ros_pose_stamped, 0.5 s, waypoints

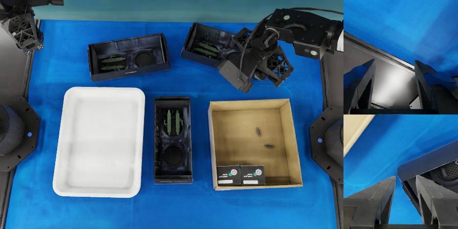R 166 -202 110, 0 -3 -100, 71 70 -2, 21. L 223 362 138, -1 0 -100, -85 -52 1, 40. Camera -169 -19 823, 29 3 -96, 4 -100 -2
right_pose: {position: {x: 0.1661, y: -0.2019, z: 0.1097}, orientation: {x: 0.385, y: 0.923, z: -0.012, w: 0.006}}
right_gripper: {position: 0.0208}
left_pose: {position: {x: 0.2230, y: 0.3621, z: 0.1378}, orientation: {x: 0.873, y: -0.489, z: -0.006, w: 0.002}}
left_gripper: {position: 0.0399}

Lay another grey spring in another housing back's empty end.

right_pose: {position: {x: 0.0156, y: -0.2399, z: 0.1027}, orientation: {x: 0.709, y: 0.704, z: -0.033, w: 0.031}}
right_gripper: {position: 0.0223}
left_pose: {position: {x: 0.2232, y: 0.3625, z: 0.1371}, orientation: {x: 0.873, y: -0.488, z: -0.006, w: 0.001}}
